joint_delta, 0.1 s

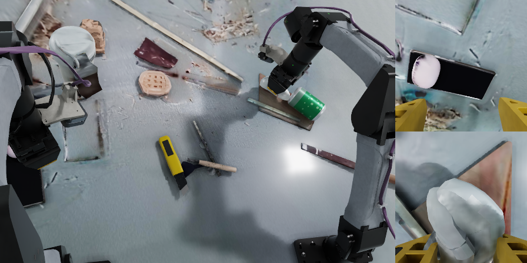R joints 6 136 119 -72 0 -34, 463 -263 47, 2 0 -100, 64 -77 1, 37. L joints 8 84 69 -75 0 68, 242 346 134, -1 0 -100, -87 -50 1, 60. Camera -26 197 697, 44 -26 -86, -12 -97 23

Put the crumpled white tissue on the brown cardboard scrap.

R500527490519498500528 L500500500500500500501
